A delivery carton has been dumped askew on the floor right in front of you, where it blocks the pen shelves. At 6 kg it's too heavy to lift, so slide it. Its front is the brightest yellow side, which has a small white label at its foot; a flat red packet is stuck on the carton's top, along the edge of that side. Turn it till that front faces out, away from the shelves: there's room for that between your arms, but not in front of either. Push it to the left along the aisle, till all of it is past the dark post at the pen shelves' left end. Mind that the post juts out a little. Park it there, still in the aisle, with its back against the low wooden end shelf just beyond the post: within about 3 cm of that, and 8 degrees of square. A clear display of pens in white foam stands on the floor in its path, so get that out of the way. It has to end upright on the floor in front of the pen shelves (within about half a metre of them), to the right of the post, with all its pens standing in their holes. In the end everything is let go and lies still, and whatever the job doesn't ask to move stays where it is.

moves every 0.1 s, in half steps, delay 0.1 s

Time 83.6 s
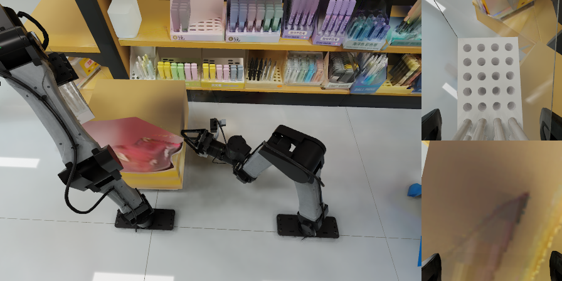C560 R474676354409492540502597525084 L396617361466581548582500557076

R425492432510470498500
R425492434510470498500 L500500500500500500490
R425492434510470498500
R425492434510470498500 L500500500500500500504
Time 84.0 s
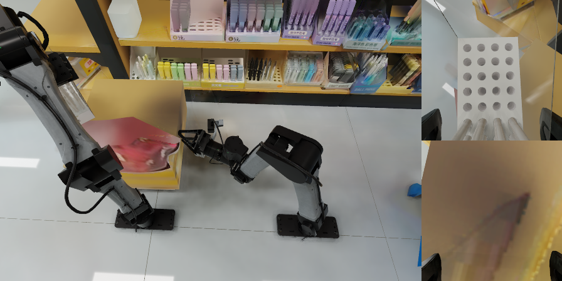C560 R472676354409491541502596526084 L396617361466581548582500557076

R425494434510470498500
R425494434510470498500 L500500500500500500490
R425494434508470498500
R425494432508470498500 L500500500500500500504
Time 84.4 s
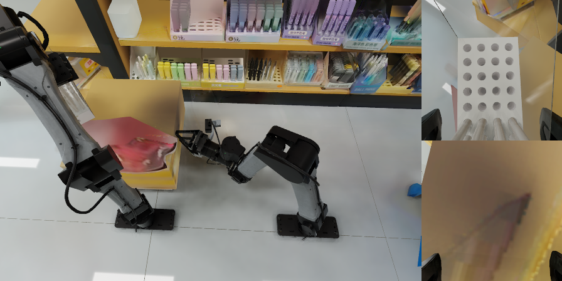C560 R470676354409490541502596528084 L396617361466581548582500557076

R425494432508470498500
R423494432508470498500 L500500500500500500490
R423494432508470498500
R423500432506470494500 L500500500500500500504
